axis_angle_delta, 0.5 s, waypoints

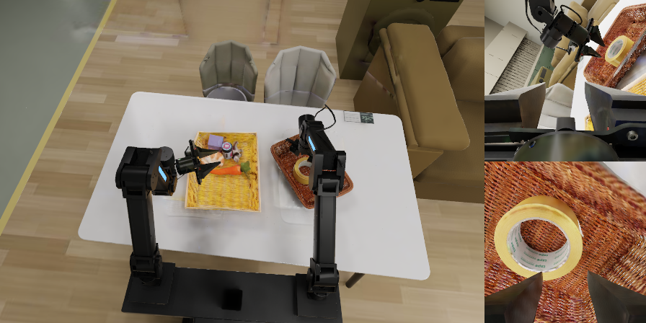R 522 -245 108, 12 -9 -99, 51 86 -2, 45. L 398 99 275, 41 -91 -9, -49 -14 -86, 45. Camera -128 -25 1186, 49 3 -87, 7 -100 1

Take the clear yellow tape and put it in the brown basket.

right position: 0.2 0.0 2.4; rotation: -0.13 -0.99 -0.02 0.6; gripper: 4.5
left position: 0.0 0.0 0.0; gripper: 4.5
